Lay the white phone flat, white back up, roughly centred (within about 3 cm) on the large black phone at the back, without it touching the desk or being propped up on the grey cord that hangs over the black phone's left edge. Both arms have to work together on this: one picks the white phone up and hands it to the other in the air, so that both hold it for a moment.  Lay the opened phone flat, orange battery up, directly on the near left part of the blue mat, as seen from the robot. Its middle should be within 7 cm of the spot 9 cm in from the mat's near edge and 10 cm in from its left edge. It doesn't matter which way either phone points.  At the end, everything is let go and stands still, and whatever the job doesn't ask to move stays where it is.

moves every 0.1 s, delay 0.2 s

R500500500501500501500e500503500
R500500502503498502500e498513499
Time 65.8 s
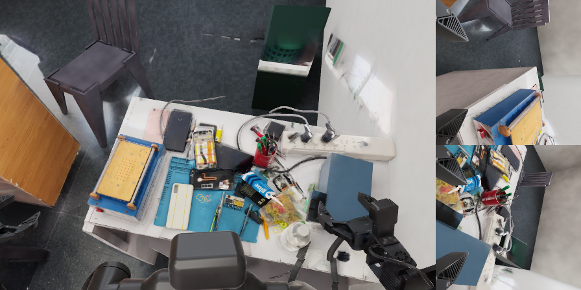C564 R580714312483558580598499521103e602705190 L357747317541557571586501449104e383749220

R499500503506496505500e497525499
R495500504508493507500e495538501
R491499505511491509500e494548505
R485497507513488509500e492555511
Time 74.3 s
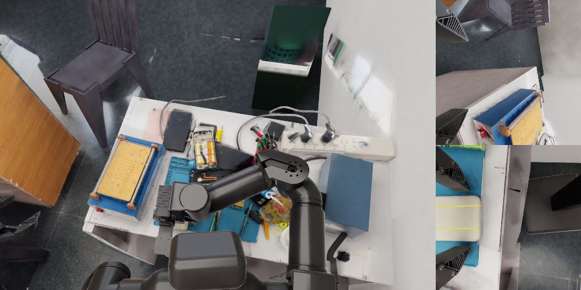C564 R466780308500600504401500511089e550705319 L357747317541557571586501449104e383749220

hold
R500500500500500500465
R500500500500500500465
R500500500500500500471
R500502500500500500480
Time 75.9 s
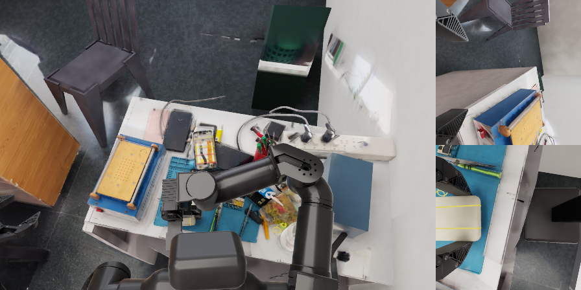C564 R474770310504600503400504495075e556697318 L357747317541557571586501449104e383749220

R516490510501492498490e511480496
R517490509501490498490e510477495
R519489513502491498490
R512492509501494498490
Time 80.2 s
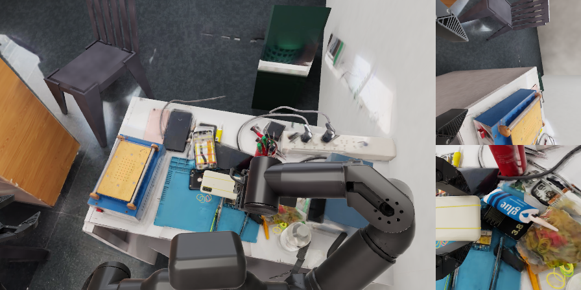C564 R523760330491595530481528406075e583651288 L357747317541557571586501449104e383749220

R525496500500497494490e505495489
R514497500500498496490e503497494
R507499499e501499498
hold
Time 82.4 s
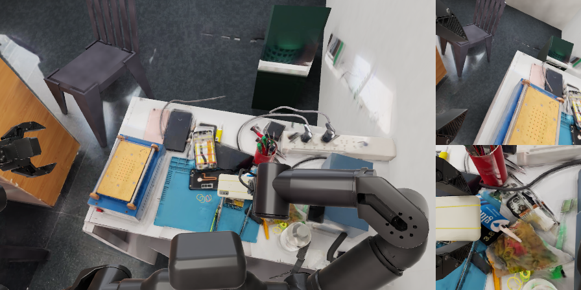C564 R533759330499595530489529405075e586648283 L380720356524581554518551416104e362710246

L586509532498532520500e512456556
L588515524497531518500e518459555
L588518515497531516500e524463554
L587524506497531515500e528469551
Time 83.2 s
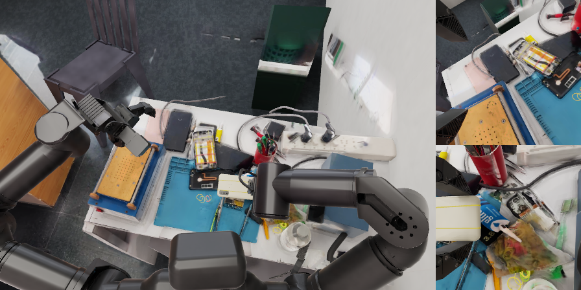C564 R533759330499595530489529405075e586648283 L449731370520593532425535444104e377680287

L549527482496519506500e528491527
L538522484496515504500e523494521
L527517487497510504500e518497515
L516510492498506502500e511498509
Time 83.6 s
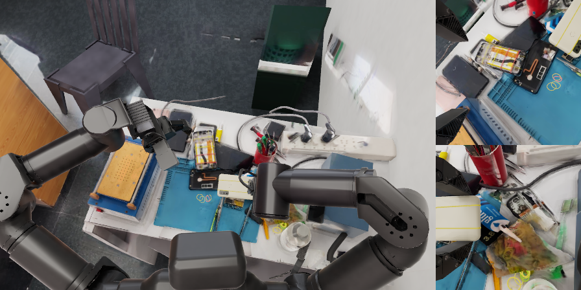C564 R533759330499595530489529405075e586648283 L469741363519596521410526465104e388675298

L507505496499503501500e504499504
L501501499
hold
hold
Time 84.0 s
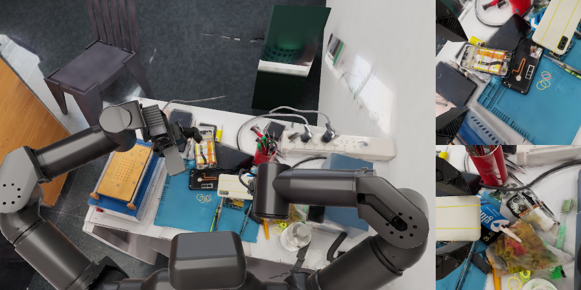C564 R533759330499595530489529405075e586648283 L473743361518597519408523469104e392675302

hold
L502506503500501502500e505503506
L509521511498504506500e519511520
L519541516495508510500e537524536
L530559515493510512500e550538544
L537567506492511511500e555548540
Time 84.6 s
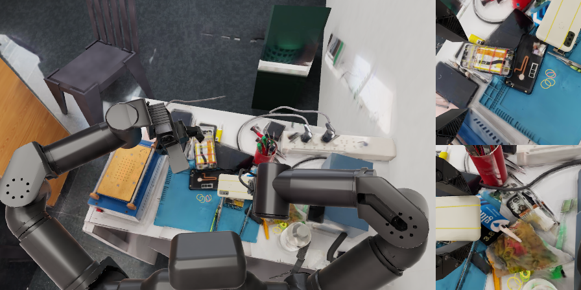C564 R533759330499595530489529405075e586648283 L476750365511598517405515473104e399680307

L538563497491510508500e550548530
L528544493493506505500e535535517
L514521495497503502500e516517507
L504505498
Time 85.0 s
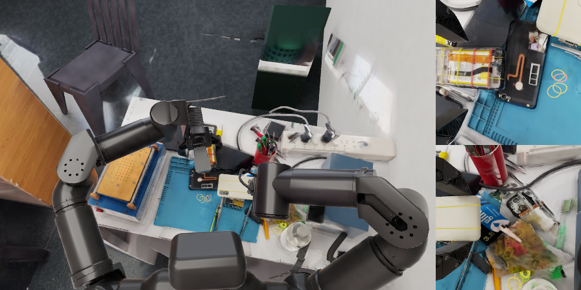C564 R533759330499595530489529405075e586648283 L488772367499600507401500485104e415693319

hold
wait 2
L500505500
L500510500
L500510499
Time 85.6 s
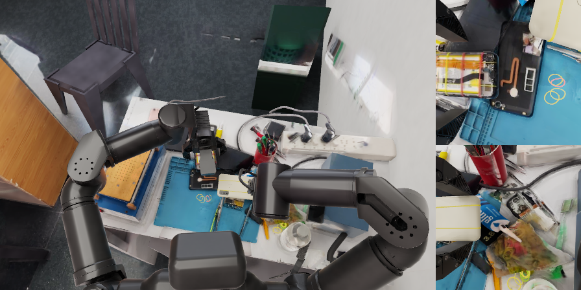C564 R533759330499595530489529405075e586648283 L489773366499600507401500486104e418696320

L499508499
L500504499500499500490
L500502499500499500490
L500501499500500500492
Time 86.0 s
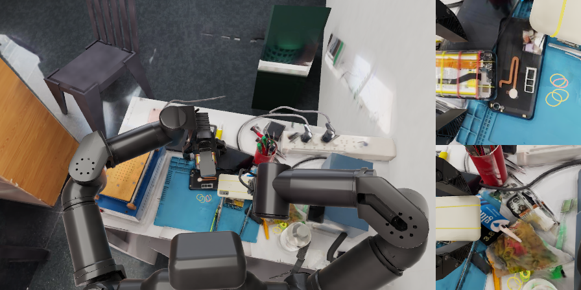C564 R533759330499595530489529405075e586648283 L489776366499600507401500485103e418697320

hold
hold
hold
hold
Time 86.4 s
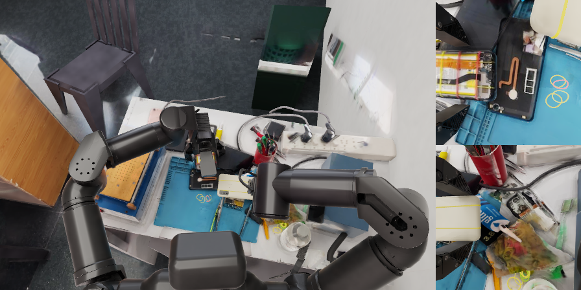C564 R533759330499595530489529405075e586648283 L489776366499600507401500485094e418697320

L500500500500500500465
L500500500500500500465
L500500500500500500470
L500500500500500500479
L500500500500500500479
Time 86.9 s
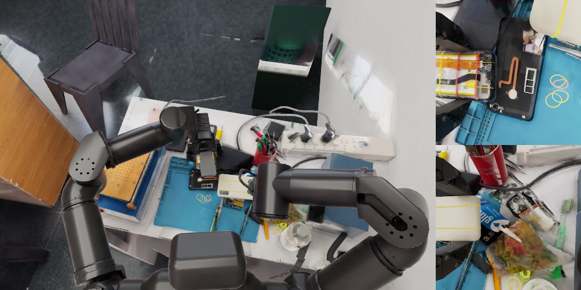C564 R533759330499595530489529405075e586648283 L489776366499600507401500485080e418697320

L500500500500500500479
L500495500
L500490500
L502483499
L504478498
L507478496
L508479494
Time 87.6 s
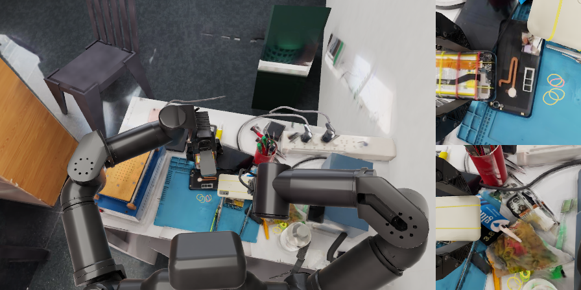C564 R533759330499595530489529405075e586648283 L489772365498600507401499485080e418696320

L506486496
L503493499
L501497500
L501498500
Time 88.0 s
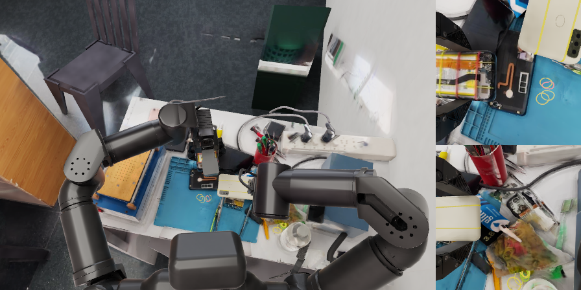C564 R533759330499595530489529405075e586648283 L491767363499600507401500485080e418693320

L501498500
L501498500
L501498500
hold
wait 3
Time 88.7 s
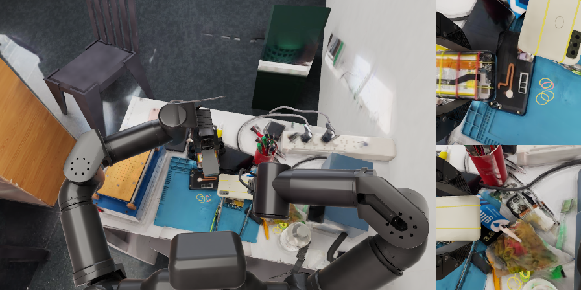C564 R533759330499595530489529405075e586648283 L491767363499600507401500485080e418693319

L498500499e498500500
L493502495e492499498
L484504489500502501490e483498494
L475507483501502502490e475496491
L470508476501502502490e468496487
L468509469501503502490e464496483
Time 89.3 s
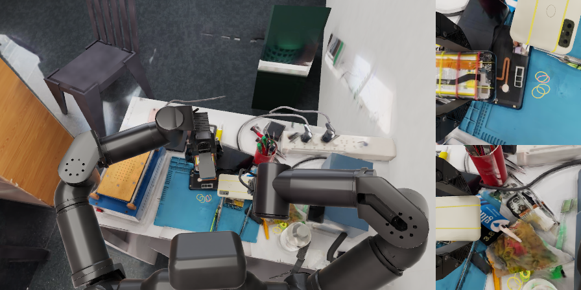C564 R533759330499595530489529405075e586648283 L487768360498600507401499487080e413692318

L467510463501504501490e461496480
L468510457501504500490e460497476
L471509453500503499490e461498474
L476507450499503498490e464500473
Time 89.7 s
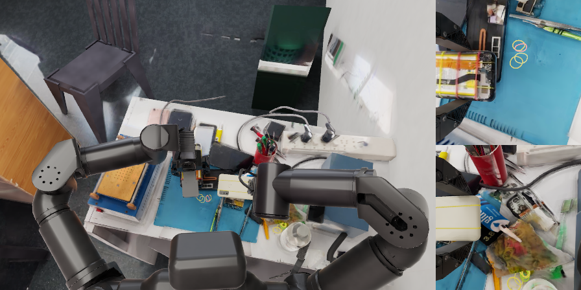C564 R533759330499595530489529405075e586648283 L474772345497600509400497493080e398691311

L480506451499504498490e468501473
L485504454500504497490e472502474
L490503460500503497490e477502477
L493502469499502497490e484502482
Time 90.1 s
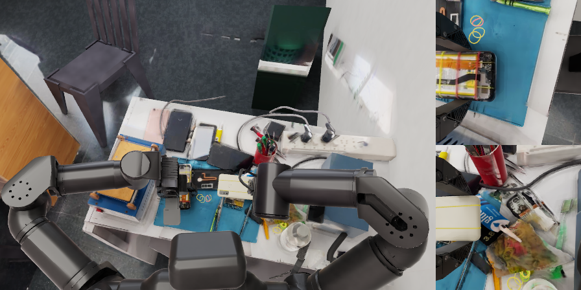C564 R533759330499595530489529405075e586648283 L466775325500600508400500498080e386691301

L496501482e490501489
L498500494e496501495
hold
hold
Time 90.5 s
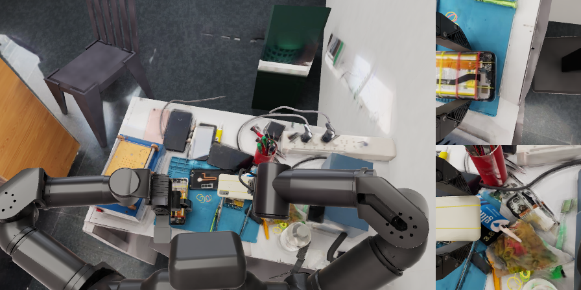C564 R533759330499595530489529405075e586648283 L464775317503600507400503500080e380691296

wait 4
L499502499
L499503499
L498504499
L498504500
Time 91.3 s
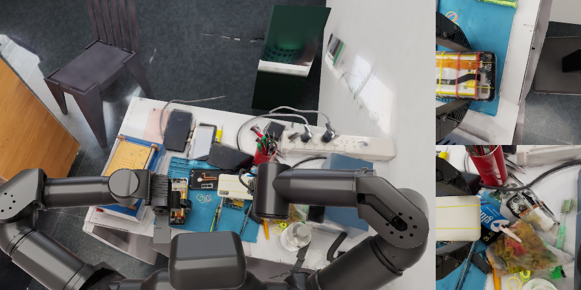C564 R533759330499595530489529405075e586648283 L463775317503600508400503500080e380692296

L498504499
L499504499
L499504500
L498504499
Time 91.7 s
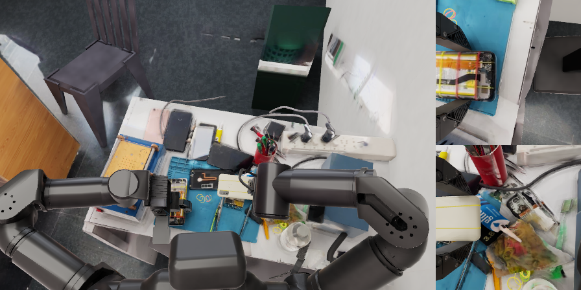C564 R533759330499595530489529405075e586648283 L463777317503600508400503500080e379692295

L498504499
L498504500
L498504500
L498504500
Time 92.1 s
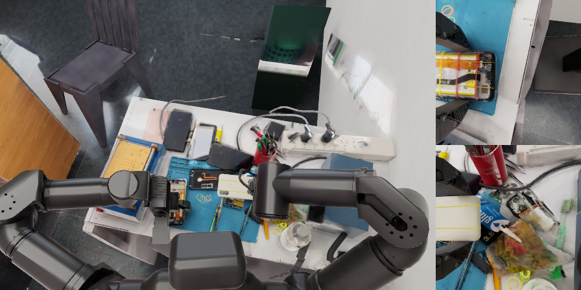C564 R533759330499595530489529405075e586648283 L462778317503600508400503500080e379693295

L498505500501499500490
L499504500
L500504498
L500505498
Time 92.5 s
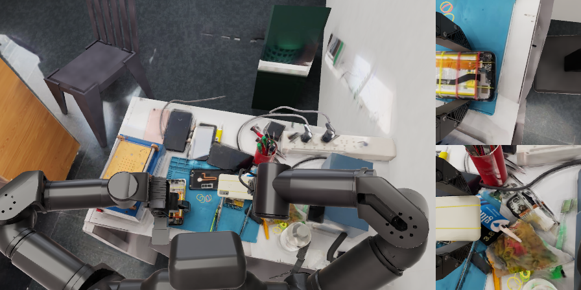C564 R533759330499595530489529405075e586648283 L461779318503600509400503499080e379694295

L500500500
hold
hold
hold
hold
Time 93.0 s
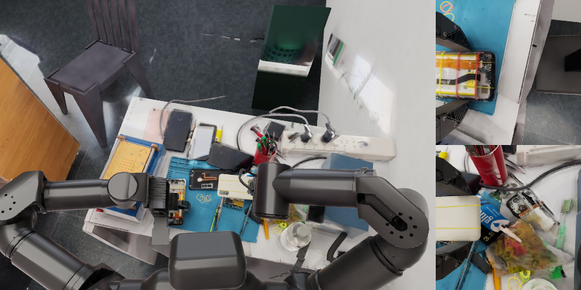C564 R533759330499595530489529405075e586648283 L461779318503600509400503499081e378694295

L500500500501500500519
L500500500501500500519
L500500499500500500517
L500499500500500500508
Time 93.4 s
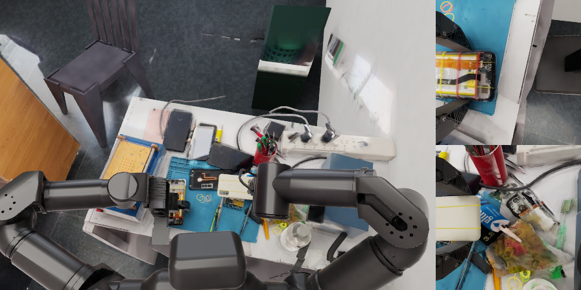C564 R533759330499595530489529405075e586648283 L461779318503600509400503499091e378694295

hold
hold
hold
hold
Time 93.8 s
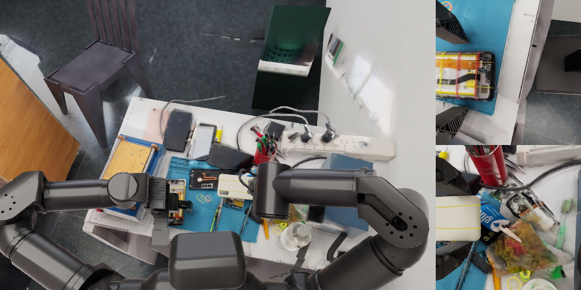C564 R533759330499595530489529405075e586648283 L461779318503600509400503499099e378693294

L500478500
L500455500
L501465504
L501487505
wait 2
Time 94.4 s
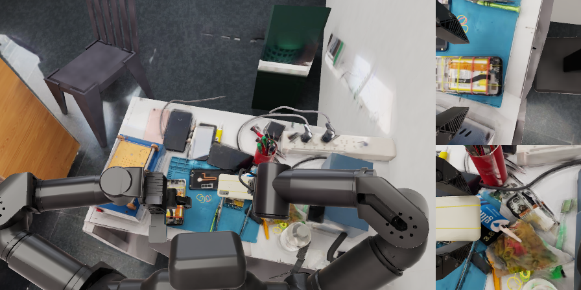C564 R533759330499595530489529405075e586648283 L461768318503600509400503499099e378689293

hold
L503499503502502499500e501499502
L513496512506506497500e505496506
L527491522511513495500e511492512
L541485530515520493500e518489518
L553480532518525492500e523486522
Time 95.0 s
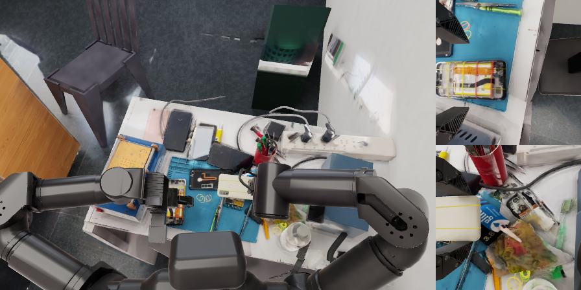C564 R533759330499595530489529405075e586648283 L467766322509598517401507509099e380688295

L561477528520531493500e528483524
L566476520521536494500e533481524
L566478511519539497500e537479523
L562482501517540501500e540479522
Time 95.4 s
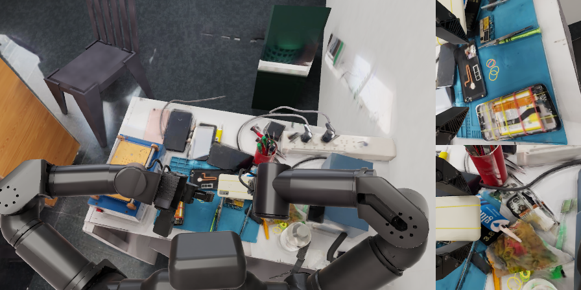C564 R533759330499595530489529405075e586648283 L491758333532588534416510553099e390682303

L555486495516540504500e543479520
L546492491514539507500e543480516
L535497491513535511500e544482513
L526500494511530513500e543484510
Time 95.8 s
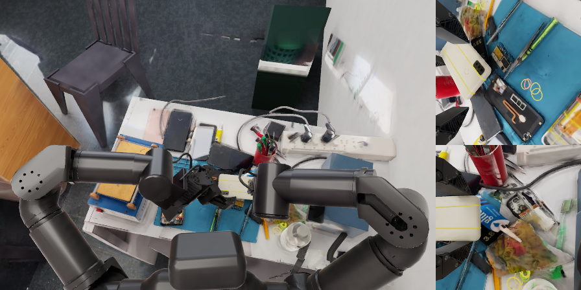C564 R533759330499595530489529405075e586648283 L513753331548582530459491591099e406674310

L519501496509526514500e540486507
L513500501508520513500e535488504
L509499502507515511500e529490502
L506499502505510509500e522493501
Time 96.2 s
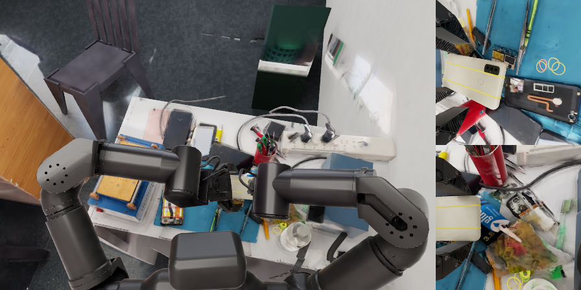C564 R533759330499595530489529405075e586648283 L520753329542587524499474596099e420669313

L505499501503506505500e514496501
L504499500501503501500e506499500
hold
hold
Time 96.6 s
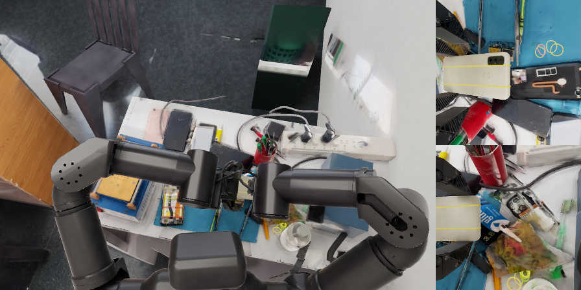C564 R533759330499595530489529405075e586648283 L521753330538589525511469595099e427667313

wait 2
L501502501
L501503501500499501500
L501504501
L501505501
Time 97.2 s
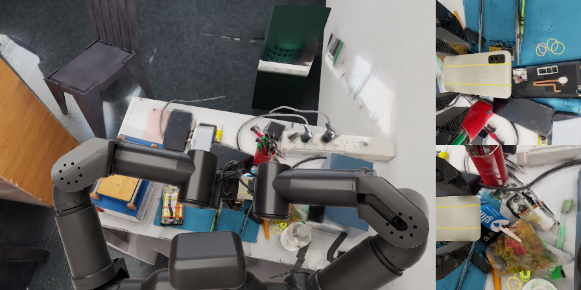C564 R533759330499595530489529405075e586648283 L521753330538589525511469595099e427667313

L501505501
L501504501
L502504501
L502504501
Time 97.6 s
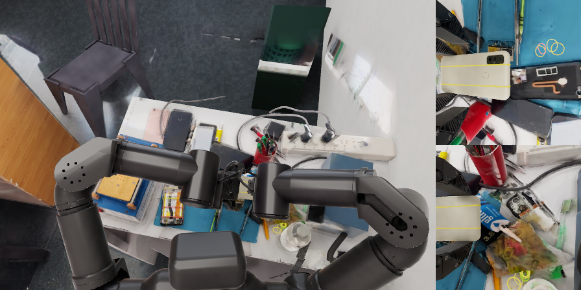C564 R533759330499595530489529405075e586648283 L522754330537589525511469595099e429667313

L501505501499500501500
L501505502
L501504501e501507504
L501504500e501508504
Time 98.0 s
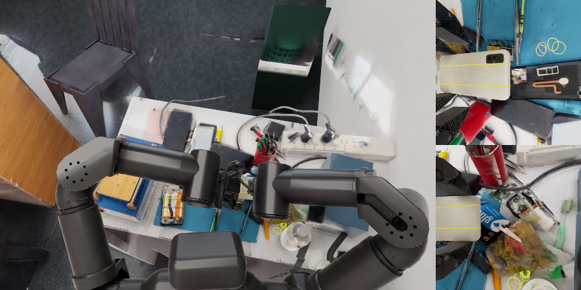C564 R533759330499595530489529405075e586648283 L522756331537590525511469595099e429668314

L502503499
L501502500499500500491
L501501500499500500491
L501501500500499500492
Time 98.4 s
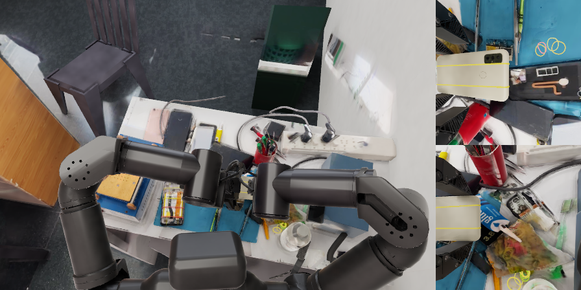C564 R533759330499595530489529405075e586648283 L522757331536590524511470595099e430669315

hold
hold
hold
hold
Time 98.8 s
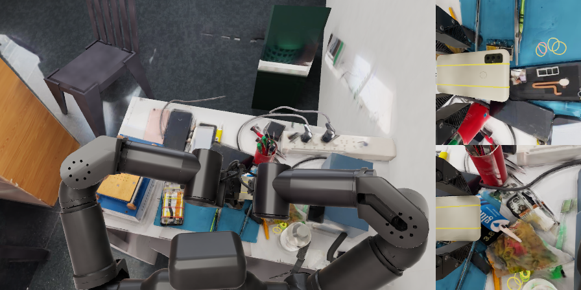C564 R533759330499595530489529405075e586648283 L522757331536590525510470595090e430670315

hold
L500500500500500500465
L500500500500500500465
L500500500500500500471
L500500501500500500481
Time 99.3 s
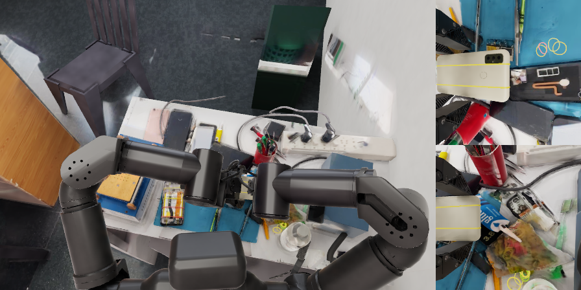C564 R533759330499595530489529405075e586648283 L522757331536590524510470595075e430670315

L500500501500500500481
L500500501500500500481
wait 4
R499500500500500500524
R500500500500500500524
R500500500500500500521
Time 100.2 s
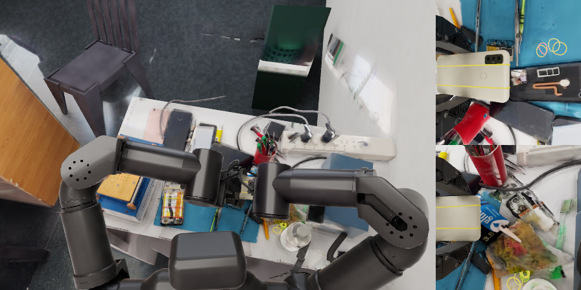C564 R533759330499595530488529405076e586648283 L522757331536590524510471595075e430670315

R500500500500500500510
hold
hold
hold
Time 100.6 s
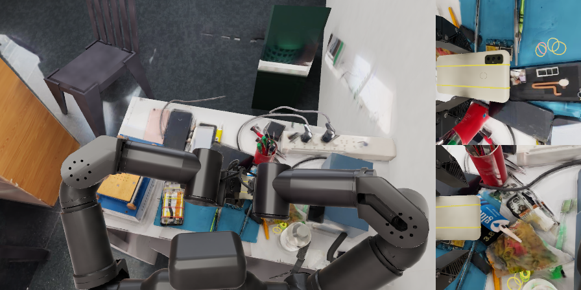C564 R533759330499595530488529405098e586648282 L522757331536590524510471595075e430670315

hold
R500479494
R501458487
R499467494
R499487501
hold
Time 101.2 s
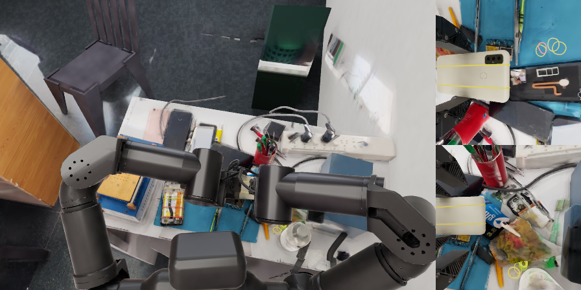C564 R533748327499595530489529405099e587645277 L522757331536590524510471595075e430670315

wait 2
L500499503500498499490e499501500
L500497514499493497490e497504502
L499495530497486495490e495509503
L495495547496479493490e492513505
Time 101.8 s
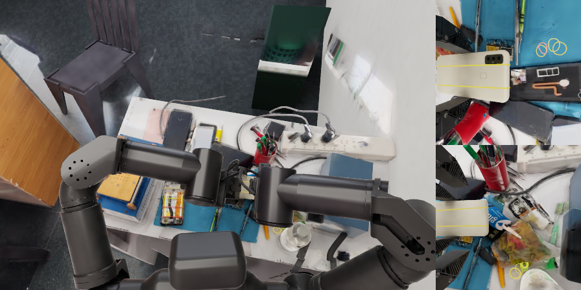C564 R533748327499595530488530405099e587645275 L523757332536590525507471595075e429671315

L488496558495473492490e490517506
L477499567494469492490e489520506
L466503572493465492490e487522506
L453509573492463493490e487524505
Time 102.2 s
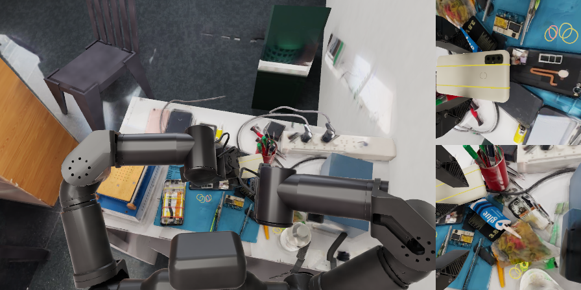C564 R533748327499595530488529405099e587645275 L520754354536588532470478593075e427676317

L442515570492462494490e486525505
L433520564491462495490e486525503
L428525554490463496490e487524502
L426526543491466498490e488523501
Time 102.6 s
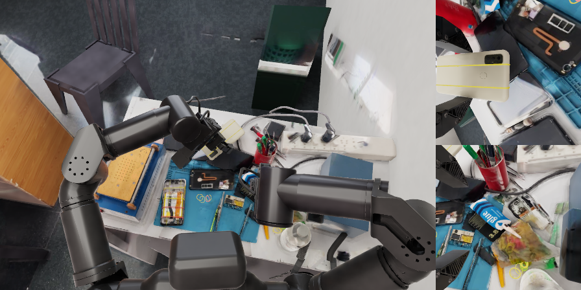C564 R533748327499595530488529405099e587645275 L499758382525589538426492567075e422685319

L430526532492471499490e489520500
L439523521493476499490e490517500
L452518513494481499490e493512499
L471512507496489499490e496508500
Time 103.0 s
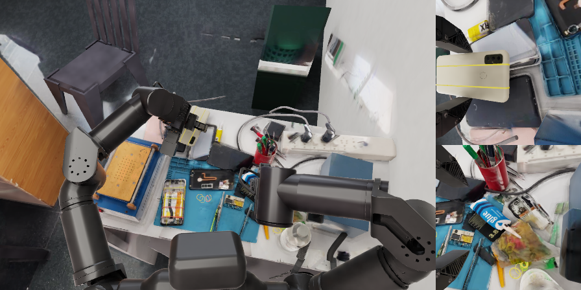C564 R533748327499595530488529405099e587645275 L473767397510593536405499531075e418692319

L487505503499496500490e498503500
L496502500
hold
hold
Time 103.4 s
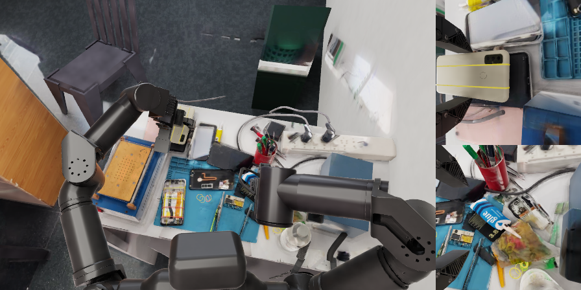C564 R533748327499595530488529405099e587645275 L466770399508594534402500522075e417695319

hold
L498502500
L498503500
L498504500
L498504500
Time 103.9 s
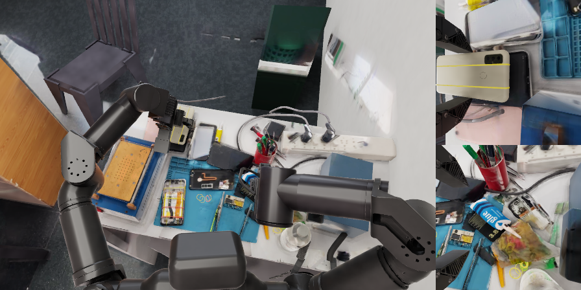C564 R533748327499595530488529405099e587645275 L465770399507594534402500522075e417695319

L498504500
L498504500
L498505499
L498505499499499500490
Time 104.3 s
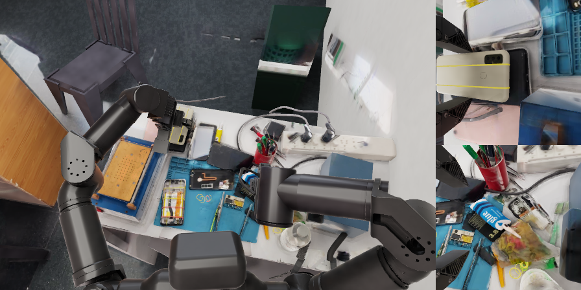C564 R533748327499595530488529405099e587645275 L464772399507594534402500522075e416696319

L498505499
L498504500
L499504500
L499504500
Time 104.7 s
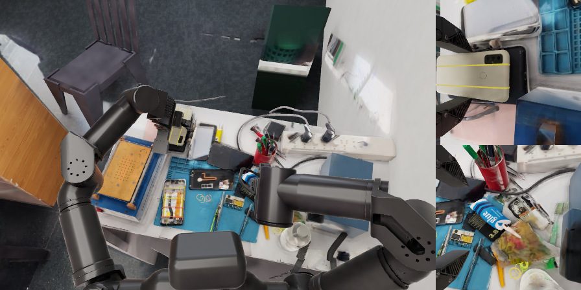C564 R533748327499595530488529405099e587645275 L463773399507594533402500521075e416696319

L499504500
L498504500
L498505500
L498505500
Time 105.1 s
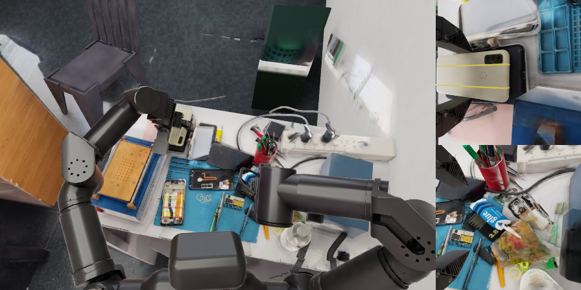C564 R533748327499595530488529405099e587645275 L463774399507594533402500521075e416697319

L498505499
L499504499
L499505500
L500506499
